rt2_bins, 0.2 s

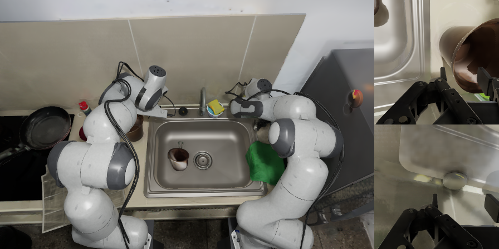R 697 -302 102, 39 11 -91, -28 96 0, 68. L 555 226 211, 0 32 -95, 0 95 32, 47. Camera -83 14 1208, 50 -1 -87, -3 -100 -1

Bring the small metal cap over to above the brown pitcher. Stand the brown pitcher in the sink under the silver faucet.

0 129 128 126 127 129 128 57 128 128 127 128 128 128 122
